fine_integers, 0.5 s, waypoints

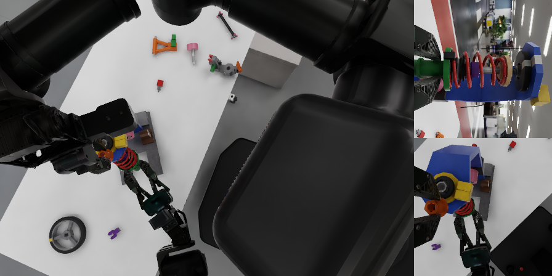R 401 45 383, 0 -1 -100, -70 71 -1, 22. L 395 47 182, 86 -51 -3, -51 -86 -1, 26. Camera 161 16 958, 7 -16 -98, -93 -38 0
40103,4494,38312,11934,-29048,132,2220,39451,4730,18218,19499,-5422,18974,2594

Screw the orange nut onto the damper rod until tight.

40102,4508,38315,11907,-29057,109,0,39831,4744,18822,19387,-5309,18982,0
